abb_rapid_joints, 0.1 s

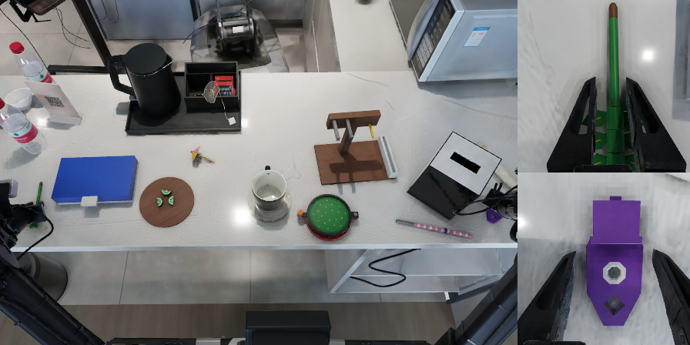R joints -35 131 -80 7 0 0, 401 -611 13, 40 -29 -87, -58 -81 0, 58. L joints 46 134 -67 -20 -28 26, 394 638 12, 73 11 -68, 16 -99 0, 21. Camera 2 28 918, 48 1 -88, 1 -100 0
T_ROB_R: MoveAbsJ [-35.3,131.0,-79.8,6.5,0.0,0.4], vmax, fine, tool0;
T_ROB_R: g_MoveTo 57.8;
T_ROB_L: MoveAbsJ [46.5,133.7,-66.7,-20.3,-28.2,26.0], vmax, fine, tool0;
T_ROB_L: g_MoveTo 21.5;

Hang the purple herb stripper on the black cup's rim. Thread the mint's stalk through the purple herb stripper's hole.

T_ROB_R: g_MoveTo 57.0;
T_ROB_L: MoveAbsJ [46.4,133.7,-66.7,-20.4,-28.2,25.9], vmax, fine, tool0;
T_ROB_L: g_MoveTo 21.1;
